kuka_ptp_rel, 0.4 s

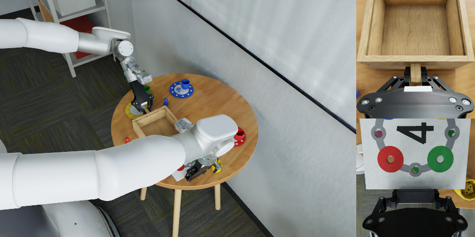R joints 85 19 -123 -34 40 1 63, 550 -223 57, -2 20 -98, 100 5 -1, 50. L joints -64 22 82 -32 -29 -7 -65, 535 115 44, 3 -61 -79, -100 -4 0, 14. Camera 223 -614 911, 35 56 -75, 86 -51 2

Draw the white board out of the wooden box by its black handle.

R: PTP_REL {A1 3.09, A2 2.26, A3 -0.14, A4 -3.54, A5 -0.07, A6 1.05, A7 1.01}
R: GRIP(7.7)
L: GRIP(0.0)
